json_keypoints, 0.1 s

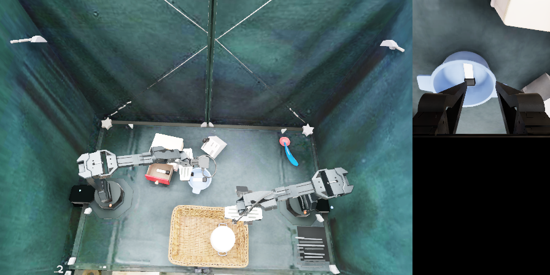R -118 -156 134, -22 0 -97, 0 100 0, 30. L 124 67 85, 2 -32 -95, 100 -1 3, 39. Camera -281 14 1317, 43 -1 -90, 4 -100 2
{"right": {"points": [-91.1, -155.9, 251.2, -118.0, -181.3, 134.3, -118.1, -130.9, 134.2]}, "left": {"points": [121.6, 105.0, 198.4, 153.9, 66.4, 85.5, 94.9, 67.1, 83.8]}}

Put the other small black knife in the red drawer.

{"right": {"points": [-91.3, -155.8, 251.1, -118.2, -180.9, 134.2, -118.2, -131.2, 134.1]}, "left": {"points": [118.5, 91.2, 199.5, 150.6, 50.8, 87.1, 91.0, 51.1, 85.8]}}
